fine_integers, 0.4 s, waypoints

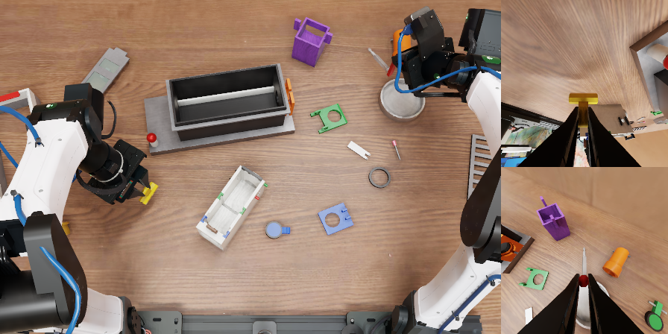R 504 -264 122, 58 38 -72, 54 -84 -1, 13. L 251 228 82, -12 -34 -93, 85 -52 8, 13. Camera 28 35 895, 31 -1 -95, 0 -100 1
50437,-26365,12218,-26160,-7678,-10492,1273,25139,22807,8228,25163,13817,-3902,1305

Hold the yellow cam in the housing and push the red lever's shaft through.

45098,-25824,15367,-25893,-7897,-10699,0,26001,22028,10868,26618,11473,-2271,52
